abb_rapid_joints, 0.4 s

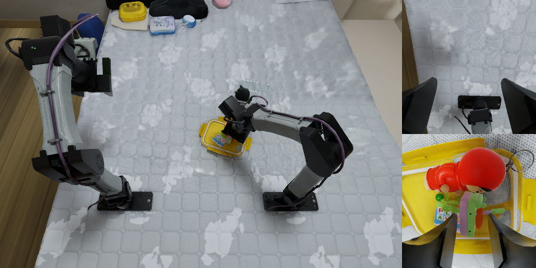R joints 41 96 58 -36 17 69, 264 -106 41, 39 -6 -92, -48 -86 -15, 42. L joints 12 88 112 -88 4 10, 279 362 313, 46 2 -89, 2 -100 -1, 87. Camera -169 36 889, 46 -1 -89, 0 -100 1
T_ROB_R: MoveAbsJ [40.8,96.3,58.2,-36.2,17.4,69.4], vmax, fine, tool0;
T_ROB_R: g_MoveTo 41.6;
T_ROB_L: MoveAbsJ [12.0,87.5,112.5,-88.1,4.4,9.8], vmax, fine, tool0;
T_ROB_L: g_MoveTo 87.0;

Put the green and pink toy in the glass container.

T_ROB_R: MoveAbsJ [41.2,96.2,56.6,-33.6,17.4,69.3], vmax, fine, tool0;
T_ROB_R: g_MoveTo 19.1;
